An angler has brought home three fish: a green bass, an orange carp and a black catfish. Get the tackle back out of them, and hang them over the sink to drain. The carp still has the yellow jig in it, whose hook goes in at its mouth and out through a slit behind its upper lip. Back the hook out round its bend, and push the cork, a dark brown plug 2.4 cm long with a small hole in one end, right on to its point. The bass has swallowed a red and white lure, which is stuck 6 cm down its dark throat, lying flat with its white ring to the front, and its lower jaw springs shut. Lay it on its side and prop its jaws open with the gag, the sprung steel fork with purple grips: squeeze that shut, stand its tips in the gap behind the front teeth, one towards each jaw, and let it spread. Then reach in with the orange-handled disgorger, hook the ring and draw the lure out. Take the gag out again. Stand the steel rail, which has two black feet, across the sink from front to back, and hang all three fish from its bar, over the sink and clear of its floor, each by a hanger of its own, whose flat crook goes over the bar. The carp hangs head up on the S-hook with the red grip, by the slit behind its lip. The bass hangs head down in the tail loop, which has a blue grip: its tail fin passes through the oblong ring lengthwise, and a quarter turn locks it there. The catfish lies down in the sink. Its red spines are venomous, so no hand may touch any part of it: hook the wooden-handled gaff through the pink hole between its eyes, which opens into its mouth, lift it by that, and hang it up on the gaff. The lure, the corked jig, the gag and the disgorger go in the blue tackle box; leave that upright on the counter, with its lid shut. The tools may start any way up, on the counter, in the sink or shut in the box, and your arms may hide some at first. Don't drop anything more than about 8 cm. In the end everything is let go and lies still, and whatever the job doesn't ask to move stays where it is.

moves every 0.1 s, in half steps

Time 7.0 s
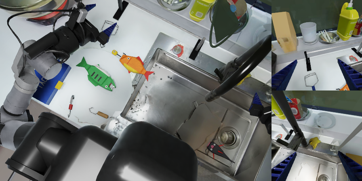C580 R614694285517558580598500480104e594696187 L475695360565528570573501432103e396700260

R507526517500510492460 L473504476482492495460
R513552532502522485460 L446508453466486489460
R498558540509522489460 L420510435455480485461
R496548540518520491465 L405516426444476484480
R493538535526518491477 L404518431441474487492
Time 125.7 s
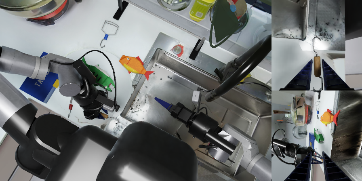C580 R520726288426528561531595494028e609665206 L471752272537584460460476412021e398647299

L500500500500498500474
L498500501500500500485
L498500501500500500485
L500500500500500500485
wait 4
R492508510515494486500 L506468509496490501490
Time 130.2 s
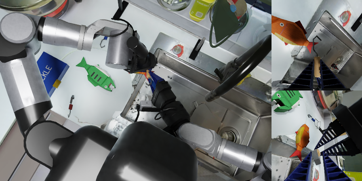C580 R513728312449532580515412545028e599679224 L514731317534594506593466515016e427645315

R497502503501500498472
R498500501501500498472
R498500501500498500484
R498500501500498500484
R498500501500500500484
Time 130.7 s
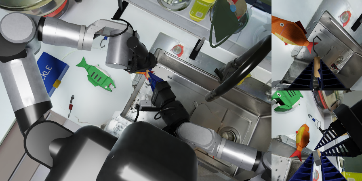C580 R513728313449532580514412545017e599679224 L514731317534594506593466515016e427645315

hold
hold
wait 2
L500498500499500498514
L500498500499500498514
L500500500500500500511
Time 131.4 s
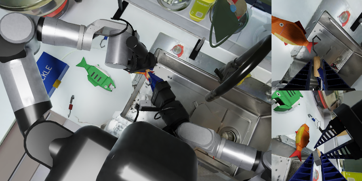C580 R513728313449532580514412545017e599679224 L514730317535594506592465515028e427645315

hold
hold
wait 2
L494484500
L487468497
L487458499
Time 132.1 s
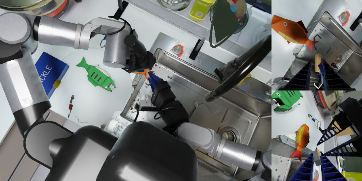C580 R513728313449532580514412545017e599679224 L512727317534594506593466516029e425643314

L487458497
L494474500
L500492500
hold
hold
R530498479499506521490 L505496519503490495500
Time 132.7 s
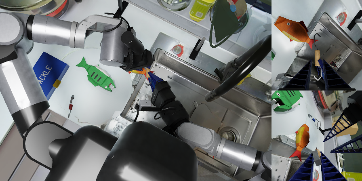C580 R513727312448530580518412544017e599680221 L512722317535593507592465517029e423641313

R560496461498514540490 L511494541506478490500
R585528446484520540490 L512496551508472490500
R580544437473518538490 L511498555508472490500
R576554429465514539490 L512496561509468487500
R573558426461514540490e495496381 L512496567508464485500
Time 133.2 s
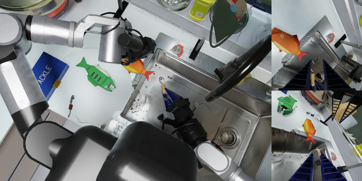C580 R529734298449527582551433554017e603684195 L515720330540589523582454535029e422641313

R577550425457512539490e488488387 L514496565508466485500
R578540421455508539490 L514496567510464485500
R584524429458502528490 L516496566510464485500
R590520434459496517490 L514498565509466487500
R593524439464494497490e523424494 L514498567509466487500
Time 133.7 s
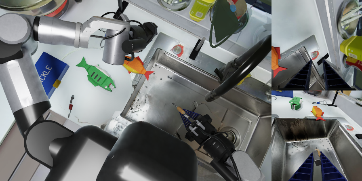C580 R550745276441544567566480572017e604672176 L520718350541578547556438555029e426645315

R598536440466494482490e522424504 L515496569508466485500
R588540435464500481490 L512500559507470488500
R584546427460506482490 L512502551508476490500
R578544423458510484490 L511506541506482492500
R585542425456516483490 L508508537503484495500
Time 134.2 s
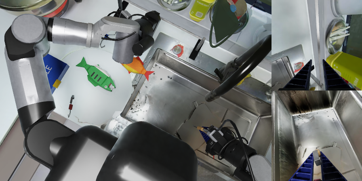C580 R572756258452574548568498573017e609654178 L523719364536571561536430561029e432651317

R590532428454524484490 L504506522501492498500
R593522431454532484490 L500500506
R556528462475518490490
R516536491495502497490
R499542498
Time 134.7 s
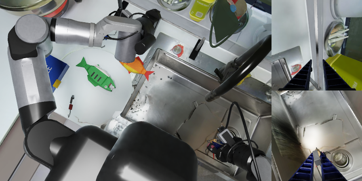C580 R586764247464587534579508561017e609651181 L524719365535570562535429561029e433652317

R503542497
R503526497
R503508497
hold
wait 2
L506512509500500500493
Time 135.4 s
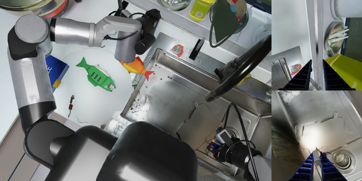C580 R586768247464587534579508561017e609654182 L524719365535570562535429561029e433652317

L511522518500498500493
L512526522
L510524520
L507520517
L506518513
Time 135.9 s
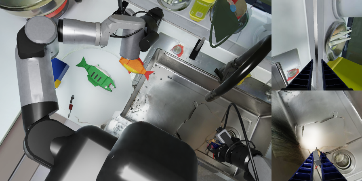C580 R586768247464587534579508561017e609654181 L527724370535570562534429562023e438655317

L505514509
L503512510
L503512510
L505512509
L504510505
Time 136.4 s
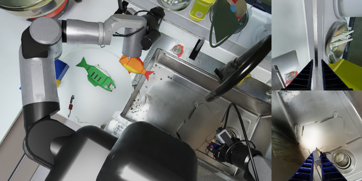C580 R586768247464587534579508561017e609654181 L528727372534570562534429562023e440657317

L501508504
L501508504
L501506502501500502477
L500504500501500502477
L500502500500500500491
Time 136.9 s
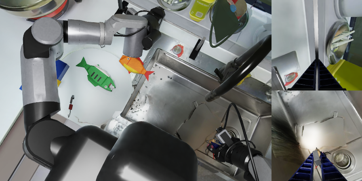C580 R586768247464587534579508561017e609654181 L528728373534570562534429562007e440657317

L500500500500500500494
L500502500500500500494
L498502501500500500494
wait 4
L495478491500502500494
L490454480
L487438460502512499494
L484436442501522498494
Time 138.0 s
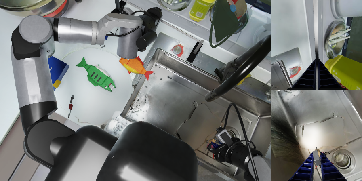C580 R586768247464587534579508561017e609654181 L524720367537571560537430561007e433652316

L480462427502534499494
L482478420501542498494
L481494414499544498494
L483498415500544500494
L491500413500544500494
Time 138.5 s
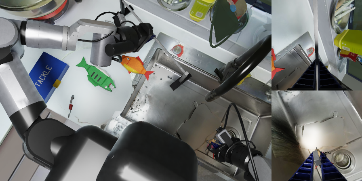C580 R586768247464587534579508561017e609654181 L519717346557571542557429542007e416645311

L496498416502542499494
L501498419500542500494
L507496419500542500494
L515492425501542498494
L518494422501544498494
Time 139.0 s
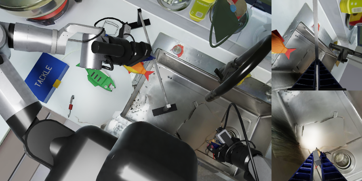C580 R586768247464587534579508561017e609654181 L520717324569571516569429517007e411641308

L524494429502542499494
L529494432502542499494
L536494436501542498494
L540494441499542498494
L547494446499542498494
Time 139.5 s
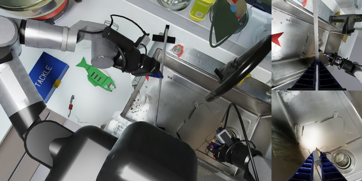C580 R586768247464587534579508561017e609654181 L528717305569571487570429488007e419643312

L551494451501540498494
L554500454501542498494
L557506459501542498494
L545518475501528498494
L534524487501518498494
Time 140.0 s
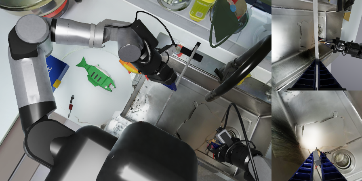C580 R586768247464587534579508561017e609654181 L540720294562570465561429465007e434652317

L515516494500510500494
L508500500
L505494503
L504494499
L504496499
L504496499
L504494499
L504494499
L504496499
L504496499
L504494499
L504494499
L504496499
L504496499
L504494499
L504494499
L504496499
L504496499
L504494499
L504494499
L504496499
L504496499
L504494499
L504494499
L504496499
L504506499
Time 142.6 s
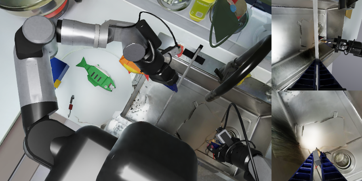C580 R586768247464587534579508561017e609654181 L541722294561571464561429464007e437655317

L504512499
L501514498
L501514498
L502510499
L502506499
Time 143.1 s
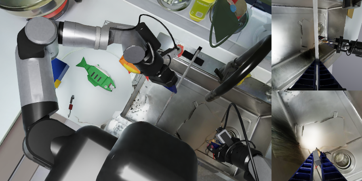C580 R586768247464587534579508561017e609654181 L541726294561570464560429464007e437657317

L504504501
L504504499
L502504499
L502504499
L504506499
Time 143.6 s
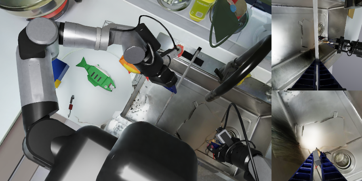C580 R586768247464587534579508561017e609654181 L541727294561570464560429464007e437658317

L504502499500502500520
L502502499500502500520
L500500500500500500514
hold
hold
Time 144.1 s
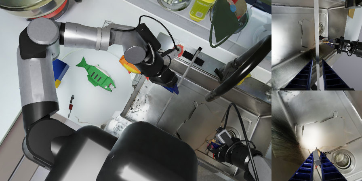C580 R586768247464587534579508561017e609654181 L541728294561570463560429464025e436657317

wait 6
L474480511501500504500
L446460521500498506500
L412474512502490522500
L388500493504486538500
L377514482505490540508
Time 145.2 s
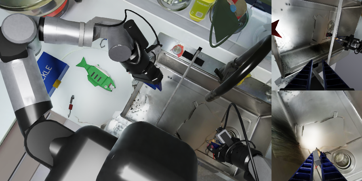C580 R586768247464587534579508561017e609654181 L521724296548582469576443468027e426647315

L377516482504490538508
L377518482503490534505
L379518483502490531500
L377520484501492527500
L379518483502494522500
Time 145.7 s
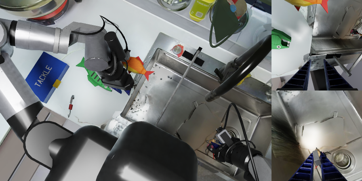C580 R586768247464587534579508561017e609654181 L489728292526593476591468475034e411638307

L377520482501494520500
L377520482501494518500
L377520482498494517500
L377520482498496517500
L377520484500494516500
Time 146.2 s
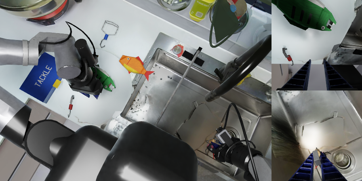C580 R586768247464587534579508561017e609654181 L457733289512597478596483479034e395633293

L377520482500494516500
L377522482498494517500
L379522481498494517500
L414534482499494513500
L452544482500496506500
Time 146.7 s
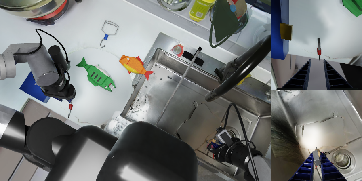C580 R586768247464587534579508561017e609654181 L430740286501598480598495482034e387629279

L477528485
L492508492
hold
hold
L506514513
L516528527
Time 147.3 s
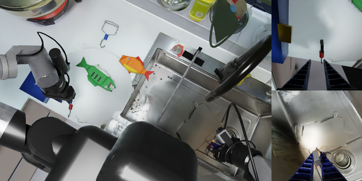C580 R586768247464587534579508561017e609654181 L430744287501598479598496483034e388630282

L512542522499498502500
L503548512
L491530505
L482510501
L478502502
